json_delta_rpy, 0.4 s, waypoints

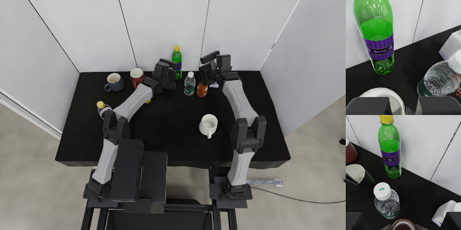R 535 -193 168, 68 43 -59, 53 -85 0, 35. L 556 -28 107, 69 -45 -57, -49 -87 9, 6. Camera -95 -45 934, 48 2 -88, 1 -100 -2

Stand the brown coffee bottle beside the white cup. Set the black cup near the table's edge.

{"right": {"position": {"x": 0.3, "y": 0.3, "z": -2.7}, "rotation": {"roll": 0.1, "pitch": 0.2, "yaw": 0.2}, "grip": 0.00}, "left": {"position": {"x": 0.4, "y": -0.2, "z": -5.0}, "rotation": {"roll": 0.5, "pitch": 0.4, "yaw": -0.2}, "grip": 0.00}}
